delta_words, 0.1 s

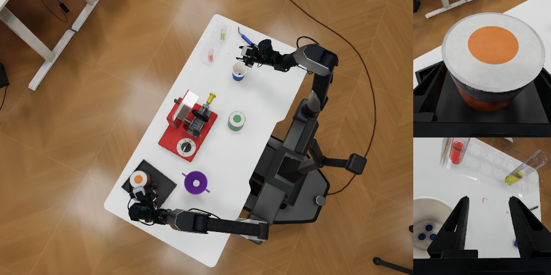R 156 1227 713, -74 48 47, 29 -40 87, 45. L -317 1308 95, -36 34 87, 92 -1 39, 94. Camera 1357, -1 97 23, 100 1 0

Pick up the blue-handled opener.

R right 25 down 17 away 63 tipnear 13 cw 14 tipright 1 open 1 L right 0 tipaway 0 open 1
